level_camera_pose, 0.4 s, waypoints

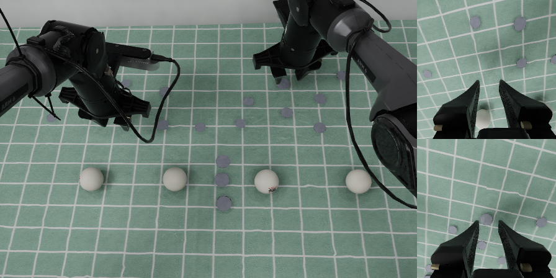R 122 654 480, -3 99 14, 98 0 19, 36. L -187 641 380, 0 100 9, 98 2 -21, 34. Camera 689, -4 88 47, 100 4 0
R531664370497599514598500519036 L453660345500600509598502479034

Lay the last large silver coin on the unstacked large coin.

R530664370498599514598500519036 L449658349501599514598501482033
